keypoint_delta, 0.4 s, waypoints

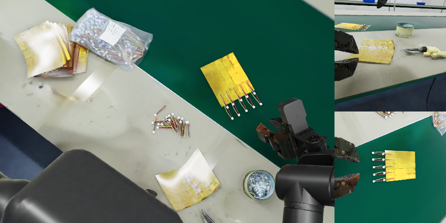R 277 1057 185, -21 87 45, 91 0 42, 23. L -42 1123 -5, 77 53 36, -42 84 -34, 10. Camera 1164, 0 98 21, 100 0 0

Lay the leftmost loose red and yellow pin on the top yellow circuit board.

R500500500496500498504500502 L513462551474526500462530530
